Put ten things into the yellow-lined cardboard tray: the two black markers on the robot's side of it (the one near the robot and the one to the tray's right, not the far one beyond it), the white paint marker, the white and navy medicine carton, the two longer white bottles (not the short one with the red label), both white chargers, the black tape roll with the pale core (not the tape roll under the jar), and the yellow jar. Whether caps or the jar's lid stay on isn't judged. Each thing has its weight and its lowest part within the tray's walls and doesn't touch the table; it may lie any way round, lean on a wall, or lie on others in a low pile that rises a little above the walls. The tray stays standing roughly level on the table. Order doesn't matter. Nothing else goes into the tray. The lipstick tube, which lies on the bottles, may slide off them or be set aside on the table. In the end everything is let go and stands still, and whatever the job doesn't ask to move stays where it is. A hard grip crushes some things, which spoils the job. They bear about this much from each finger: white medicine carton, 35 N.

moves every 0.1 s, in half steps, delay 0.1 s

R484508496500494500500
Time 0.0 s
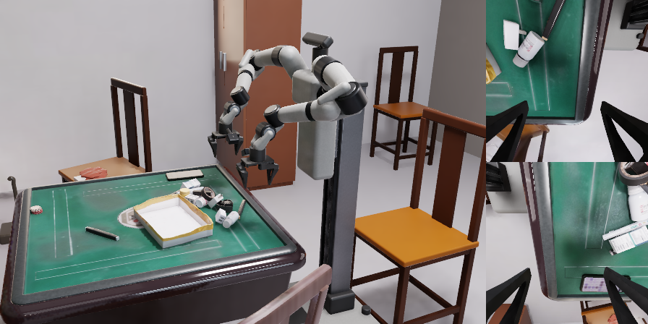C520 R485674740499600499406499466089e516586810 L515673655500600500594500535089e584586622

R471516492500488500500 L503502499
R455524490500482500500 L503502499
R450526480497478501500
R448528479499478502500
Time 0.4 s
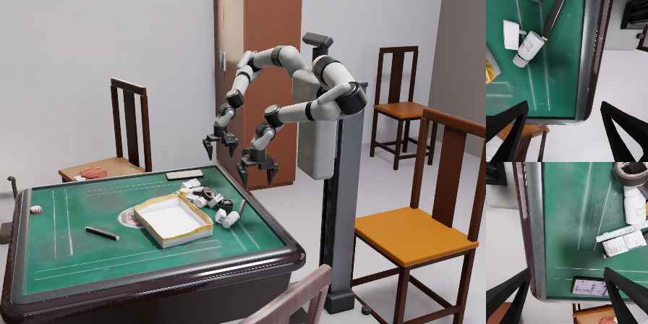C520 R478677740499600499409498458089e515588808 L515673655500600500594500535089e584586622

R450530480500478500500e475516474
R451530478500478500500e473518473
R446524479499478502500
R448524479498478499500
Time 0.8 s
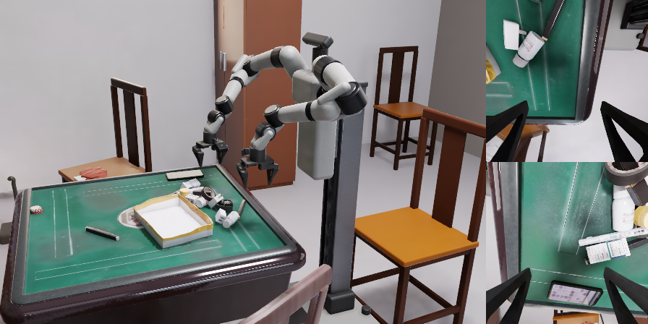C520 R467683737498600498417497445089e510592804 L515673655500600500594500535089e584586622

R447528481500478500500
R457530484500480500500
R466526482500484500500
R470518483500486500500
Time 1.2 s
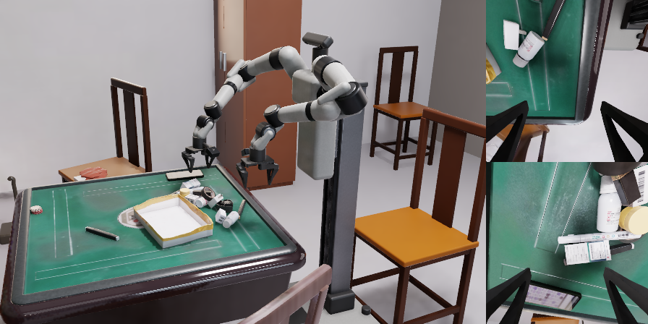C520 R457688734497600497425496434089e507597800 L515673655500600500594500535089e584586622

R485510488501492498500
R489508490501492498500
R486510491500492500500
R484510492500492500500
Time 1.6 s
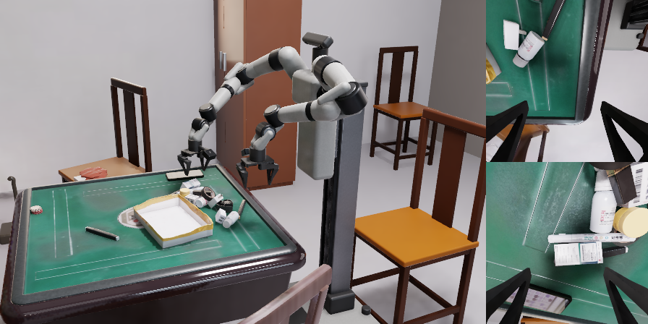C520 R452690733498600497429496429089e505599798 L515673655500600500594500535089e584586622

R488508492500494500500
R491506490500494500500
R491506490
R490506492500494500500
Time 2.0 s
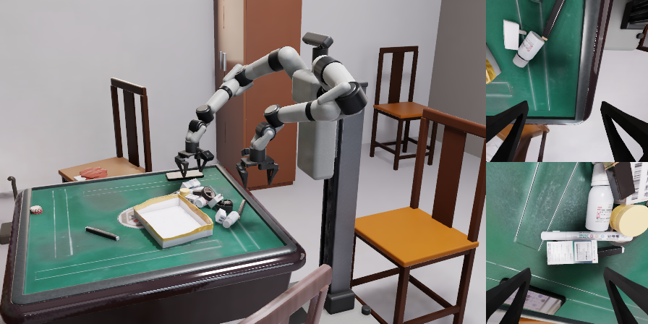C520 R450691732497600496432495427089e504601796 L515673655500600500594500535089e584586622

R491506495
R494506494
R498504495
R500502494
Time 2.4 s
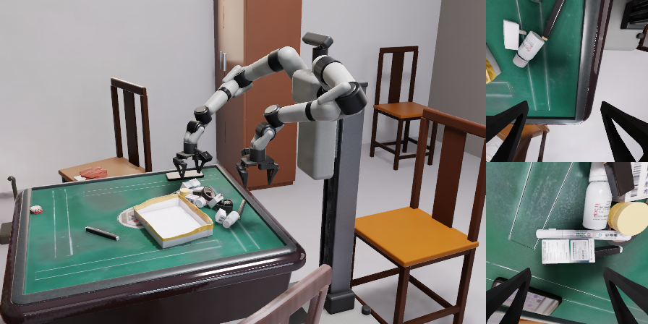C520 R448692732497600496433495426089e503602795 L515673655500600500594500535089e584586622

R499500496
R499500496
R501502496
R501502496
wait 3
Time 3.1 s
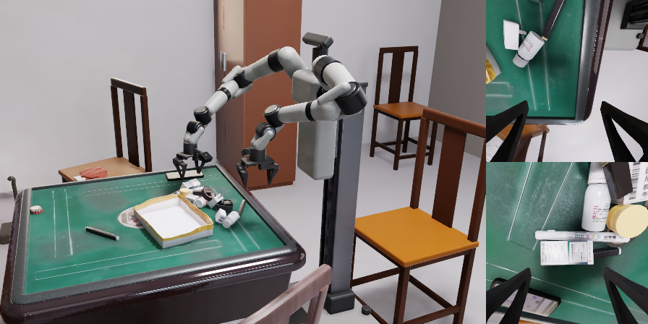C520 R448693731497600496433495426089e503603795 L515673655500600500594500535089e584586622

hold
R500520500 L494512511500506500495
R499540497 L489522524500512500495
R501552496 L484534539500518500490
R501552492 L481538548501520498490
R498538493 L481544553503522499490e447522511
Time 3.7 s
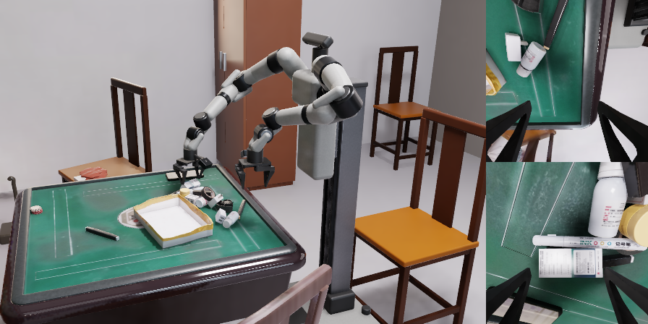C520 R448700732498600498433497425089e502607793 L512677659498600498596502527078e579590622

R498530493 L479542552503522499490e447520513
R498514495498500499495 L475536546500522500490
R498504495498500499495 L464530547501524504490
R498498495499500502490 L475538551500524500490
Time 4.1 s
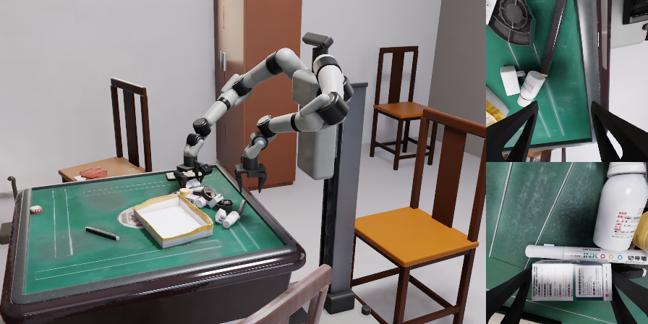C520 R448706731499600497434497425086e502610791 L508685669499600500599501513063e569595624

R497498497499500502490 L482542549501522498490
R497498497499500502490 L479542552501522498490
R499498497500500500490 L484542551501522498490
R499498497500500500495 L484544551503522499490
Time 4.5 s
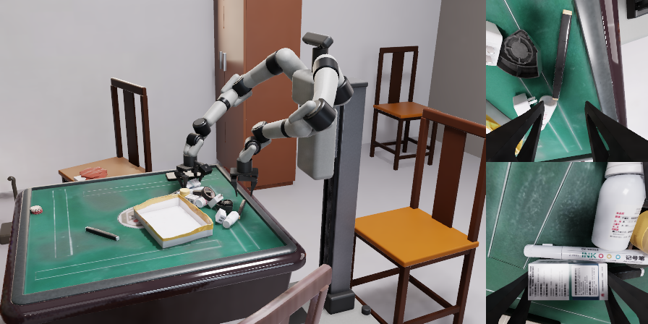C520 R448706731499600497434497425075e502610791 L503693678499600499600501498047e561601628

R501500498500500500490 L484544551503522499490
R500486500500500500495 L493528531501512498491
R499468502500500500495 L503512516501506498495
R495446496499502502495 L503502503
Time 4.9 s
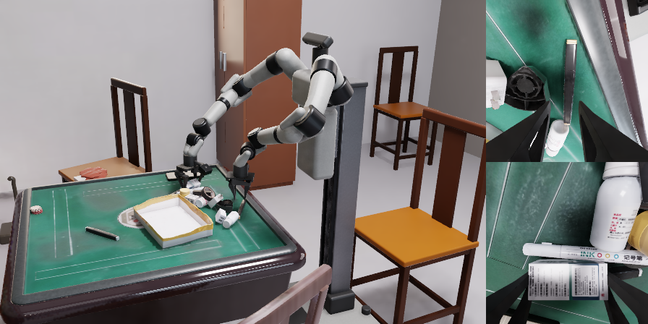C520 R448704730498600497434496425074e502610791 L500699685499600500599501487033e555606631

R494432492499504502505
R494444475496506501500
R492458457494506500500
R493474442492508499500
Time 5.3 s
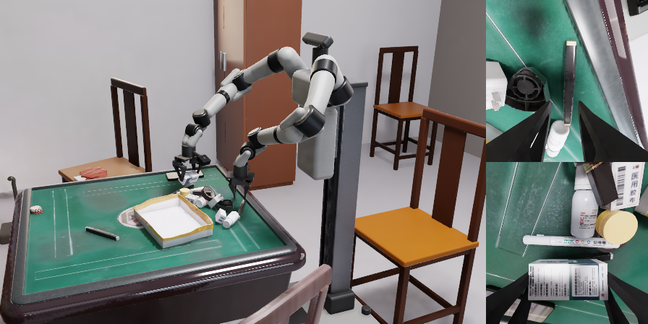C520 R446694727497600494432494427074e501605791 L500699685499600500599501486033e555607631

R498480429490508499500
R495484426488508498500
R495490430490508499500
R492494433490508499500
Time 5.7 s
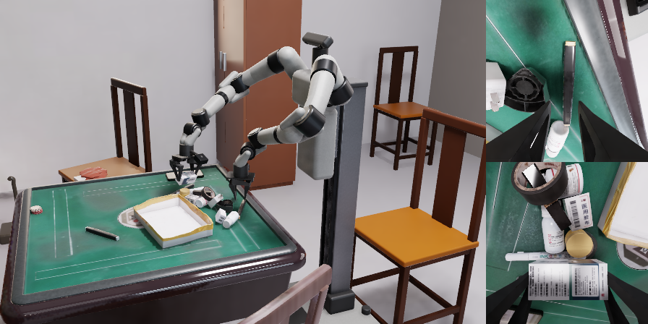C520 R445689713496599487429488431074e499607786 L500699685499600500599501486033e555607631

R496498433490508499500
R495496432490508499500
R495496430490508499500
R492494429489508500500
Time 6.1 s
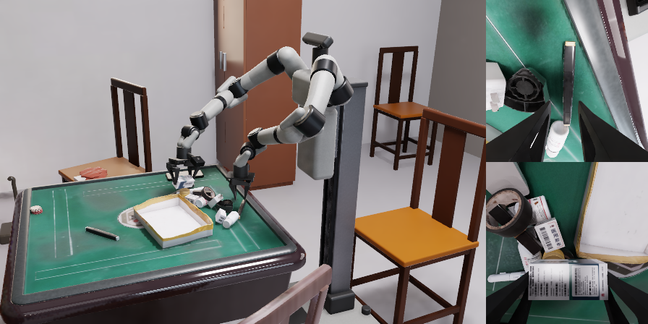C520 R444689700496598481425485436074e497612779 L500699685499600500599501486033e555607631

R492496429489508500500
R492496429489508500500
R491498431489510500500
R493498430487510500500
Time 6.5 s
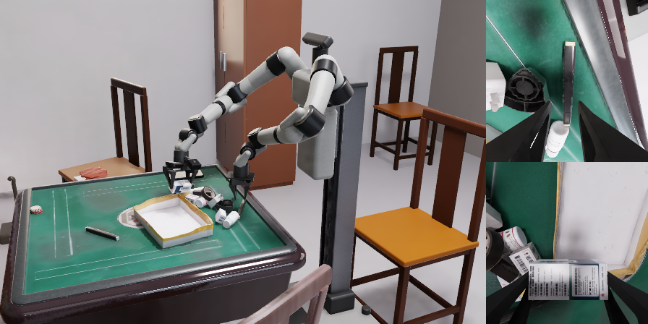C520 R442688686495596474421480441074e496615770 L500699685499600500599501486033e555607631

R493500430487508500500
R497500456494504500500
R496506463496504501500
R491512465495506502500
